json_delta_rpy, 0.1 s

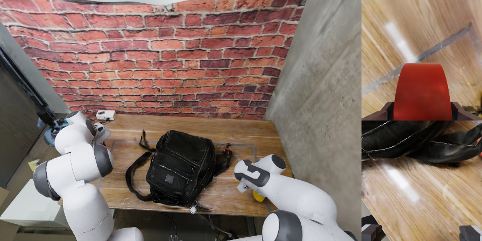R 349 -359 180, 9 21 -97, 72 -69 -8, 78. L 521 497 178, -11 -24 -96, 84 -54 4, 40. Camera -47 -3 1146, 64 1 -77, 3 -100 1

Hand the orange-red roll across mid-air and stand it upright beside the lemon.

{"right": {"position": {"x": 0.9, "y": 5.2, "z": 3.7}, "rotation": {"roll": 0.5, "pitch": -0.5, "yaw": 0.9}}, "left": {"position": {"x": -1.7, "y": -5.4, "z": 9.5}, "rotation": {"roll": -0.8, "pitch": 0.3, "yaw": 0.4}, "grip": 0.45}}
